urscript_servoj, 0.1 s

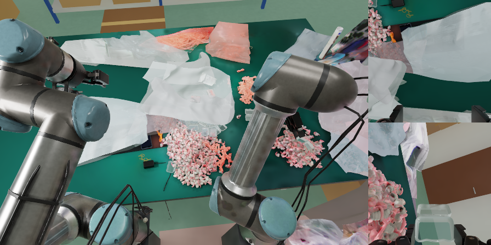R joints 62 -55 93 -61 -131 -88, 337 -476 110, -93 -24 -29, -34 22 91, 53. L joints 72 -127 112 -103 -81 -14, 373 309 436, 49 0 -87, 2 100 1, 87. Camera -114 24 934, 55 -1 -83, -4 -100 -2
servoj([1.0787, -0.9572, 1.6269, -1.0651, -2.2777, -1.5320]) # right
rq_move(100) # right
servoj([1.2501, -2.2164, 1.9513, -1.7989, -1.4193, -0.2523]) # left
rq_move(1) # left

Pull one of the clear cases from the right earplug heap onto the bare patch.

servoj([1.0802, -0.9593, 1.6293, -1.0683, -2.2810, -0.8772]) # right
rq_move(218) # right
